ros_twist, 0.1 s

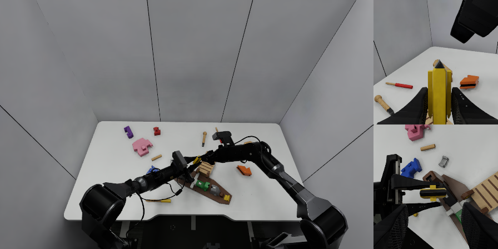R 305 -50 269, 32 58 -74, 47 -78 -41, 52. L 317 -6 207, 51 -84 -17, -86 -50 -9, 21. Camera -101 59 970, 63 -2 -77, 0 -100 2

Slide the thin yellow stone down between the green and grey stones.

right_twist: {linear: {x: 0.000, y: 0.000, z: 0.000}, angular: {x: 0.00, y: 0.00, z: 0.00}}
right_gripper: {position: 0.052}
left_twist: {linear: {x: 0.000, y: 0.000, z: 0.000}, angular: {x: 0.00, y: 0.00, z: 0.00}}
left_gripper: {position: 0.000}
